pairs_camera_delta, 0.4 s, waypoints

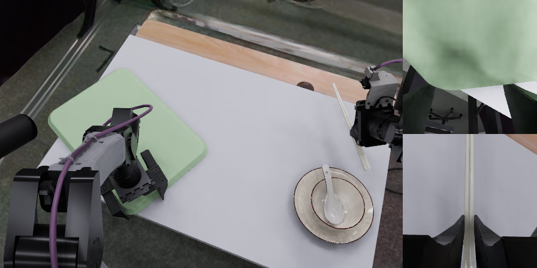R 369 -8 849, -11 -24 97, 99 -14 7, 11. L -137 163 827, 3 50 86, 85 -46 24, 87. Camera 837, 0 -48 -88

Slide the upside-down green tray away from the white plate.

R: grip=-11 | L: position x=-32 y=-12 z=+6 rotation rx=+0.8 ry=-3.0 rz=+4.4
